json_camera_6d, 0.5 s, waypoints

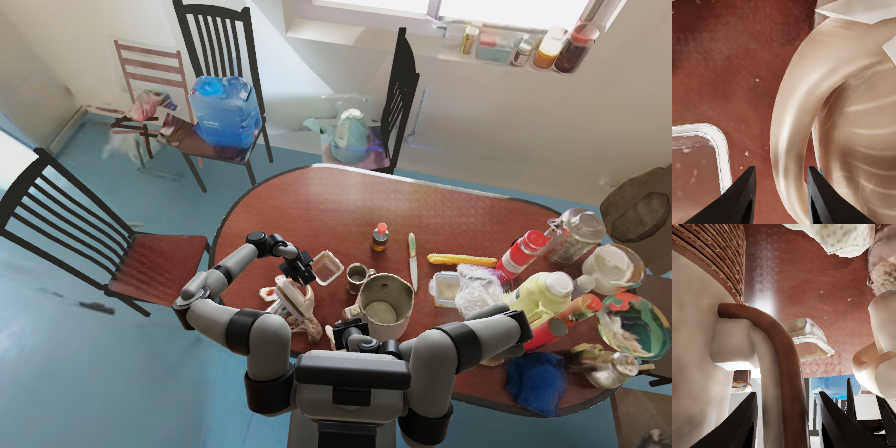R 31 303 1141, -16 -19 97, -97 19 -12, 32. L -106 192 1252, 28 75 59, -82 51 -25, 28. Camera 1287, -1 -51 -86
{"right": {"position": [0.031, 0.303, 1.141], "rotation": [0.164, 0.963, 0.214, -0.974, 0.192, -0.119], "gripper": 0.032}, "left": {"position": [-0.106, 0.192, 1.252], "rotation": [0.491, 0.418, -0.764, -0.824, 0.507, -0.253], "gripper": 0.028}}

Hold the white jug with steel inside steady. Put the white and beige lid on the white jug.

{"right": {"position": [0.030, 0.307, 1.140], "rotation": [0.156, 0.966, 0.204, -0.974, 0.185, -0.129], "gripper": 0.019}, "left": {"position": [-0.111, 0.210, 1.257], "rotation": [0.502, 0.399, -0.767, -0.821, 0.500, -0.276], "gripper": 0.000}}
